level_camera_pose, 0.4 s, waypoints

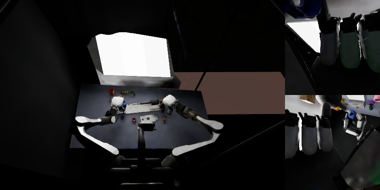R 195 1174 630, -56 82 -11, 47 21 -86, 91, tips 25 133 71, 28 15 79, 19 75 5, 35 73 -7, 50 72 -24. L -147 1206 670, 75 59 30, -10 -34 94, 41, tips 38 -111 67, 38 -45 70, 19 -76 8, 34 -74 -5, 46 -74 -24. Camera 1294, 1 84 54, 100 -1 0
R549794407444582489547521414091t500500500i500500500m500500500r500500500l500500500 L463802418575559530490466594041t500500500i500500500m500500500r500500500l500500500

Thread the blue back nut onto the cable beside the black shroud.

R549794407444582489547521414095 L464802418575558530490465593000
